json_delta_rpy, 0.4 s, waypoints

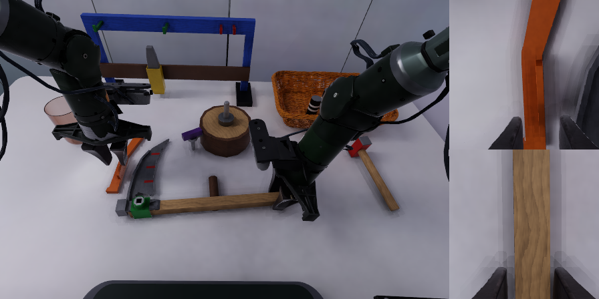R 222 -134 21, -7 26 -96, 99 10 -5, 29. L 289 188 52, -1 1 -100, 2 -100 -1, 24. Camera -19 -18 439, 65 -3 -76, 0 -100 3

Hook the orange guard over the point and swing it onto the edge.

{"right": {"position": {"x": 0.0, "y": -0.3, "z": 0.0}, "grip": 0.28}, "left": {"position": {"x": 1.5, "y": 0.6, "z": -25.4}, "rotation": {"roll": -0.4, "pitch": -0.7, "yaw": 0.0}}}
